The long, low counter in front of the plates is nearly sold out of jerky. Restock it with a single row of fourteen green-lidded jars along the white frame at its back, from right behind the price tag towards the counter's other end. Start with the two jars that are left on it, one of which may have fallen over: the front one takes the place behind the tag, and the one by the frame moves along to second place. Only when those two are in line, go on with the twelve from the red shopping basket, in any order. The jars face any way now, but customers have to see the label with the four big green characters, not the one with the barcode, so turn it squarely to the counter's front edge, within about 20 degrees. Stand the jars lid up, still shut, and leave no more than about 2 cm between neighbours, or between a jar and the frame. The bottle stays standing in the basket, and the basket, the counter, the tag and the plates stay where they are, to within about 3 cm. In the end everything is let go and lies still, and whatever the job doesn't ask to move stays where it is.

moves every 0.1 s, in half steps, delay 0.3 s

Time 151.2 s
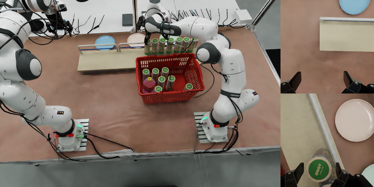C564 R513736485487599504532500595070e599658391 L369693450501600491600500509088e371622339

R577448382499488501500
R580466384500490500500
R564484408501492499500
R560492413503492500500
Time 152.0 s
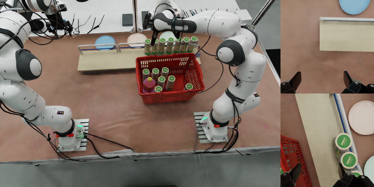C564 R524719463483599502523502597080e612634373 L369693450501600491600500509088e371622339

R557494415504494501500
R557496407506492503500
R553500422504494501500
R557502421506494500500
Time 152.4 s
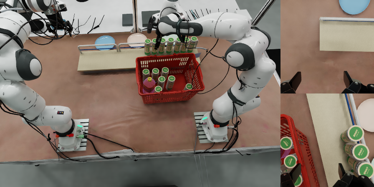C564 R529717453481598500519504598080e617627363 L369693450501600491600500509088e371622339

R560506418504494501500
R561508411506492503500
R554508430506494500500
R558512428508494500500
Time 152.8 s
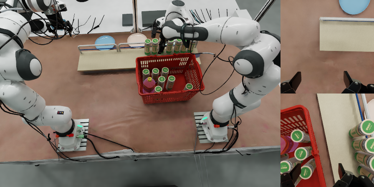C564 R534716443480598500516504599080e619623352 L369693450501600491600500509088e371622339

R560516424507494501500
R563522418506494503500
R557520432506496500500
R555526431507496501500
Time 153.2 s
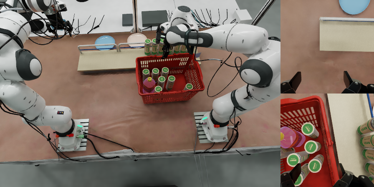C564 R540717432478598499512504599080e622620340 L369693450501600491600500509088e371622339

R553532428507494501500
R554540421506492503500
R548534435507494501500
R547544439507494501500
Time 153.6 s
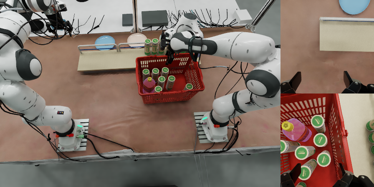C564 R546721421477597498508504600080e625619328 L369693450501600491600500509088e371622339

R546552444508494503500
R544564442507492504500
R538552456506494503500
R533552465504496501500
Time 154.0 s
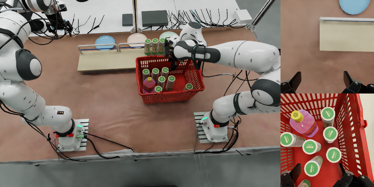C564 R551727412475597498504503600080e628620320 L369693450501600491600500509088e371622339

R524548476
R518548482
R518546485504498501500
R514542486
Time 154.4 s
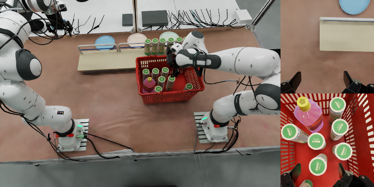C564 R555736405474597498502503600080e629620317 L369693450501600491600500509088e371622339

R510538490
R507534493
R504528496
R503528497501496501500
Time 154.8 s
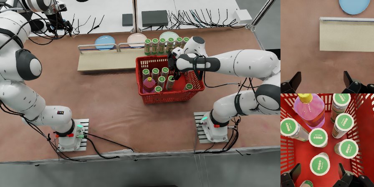C564 R557741403474596499501502600080e630620317 L369693450501600491600500509088e371622339

R501530499
R501532499
R501528499
R501522499
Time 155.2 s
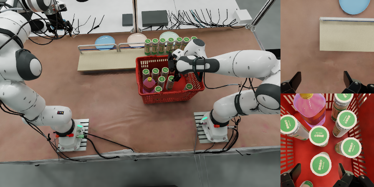C564 R558744402473596499501501600080e630620318 L369693450501600491600500509088e371622339

R501516499
R501512499
R501510499
R501510499
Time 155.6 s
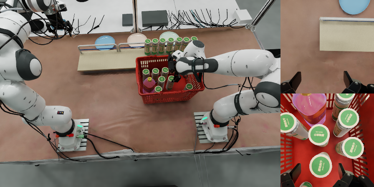C564 R558747402473596499500501600080e629620320 L369693450501600491600500509088e371622339

R501508499
R500504500
hold
hold
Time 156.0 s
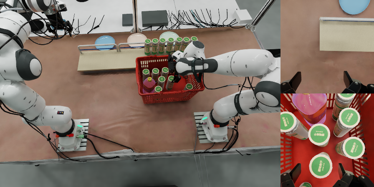C564 R558747402473596499500501600080e629620320 L369693450501600491600500509088e371622339

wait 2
R500508503500502500500
R499518504500504500500
R499530504
R499538501
R499538499
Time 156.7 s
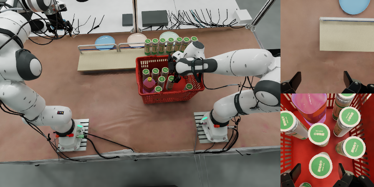C564 R558748402473596499500500600080e629620321 L369693450501600491600500509088e371622339

R499532499
R499526499
R499522499
R499520499
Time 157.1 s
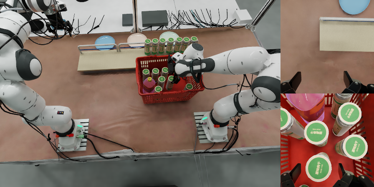C564 R558752403473596500501500600080e627619325 L369693450501600491600500509088e371622339

R499518496
R499516496
R500512494
R501506496501500499460
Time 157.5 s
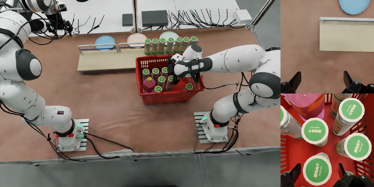C564 R558756403473596500501501600080e626619329 L369693450501600491600500509088e371622339

R501504496501500499460
R500502497500500500460
R500500497500500500460
R501502496500500500460
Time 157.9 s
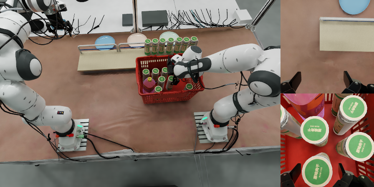C564 R558758403473596500502501600080e625619330 L369693450501600491600500509088e371622339

R501500496500500500460
R501500496500500500460
hold
hold
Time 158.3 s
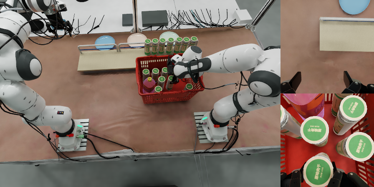C564 R558758403473596500502501600054e625619330 L369693450501600491600500509088e371622339

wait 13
R503486500
R503470500
R503434500
R501400507501504499490
R500356517504508499490
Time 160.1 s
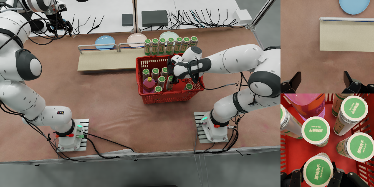C564 R558758402473596500501500600054e625619330 L369693450501600491600500509088e371622339

R500324525507512499490
R501354530510510499490
R504350530510512499490
R508348528507514496490
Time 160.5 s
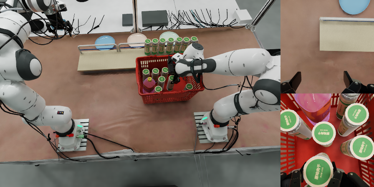C564 R558748399473596496501505600054e629620320 L369693450501600491600500509088e371622339

R503354534504516496490
R496358541506516497490
R469364559506516497490
R444366575504518496490
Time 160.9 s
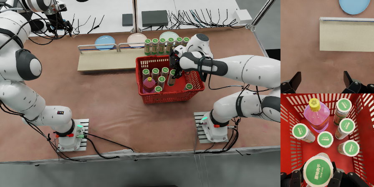C564 R557729398472596498504503600054e634623306 L369693450501600491600500509088e371622339

R419374592504518496490
R432408585501514496490
R419420594500514497490
R422438597499514496490
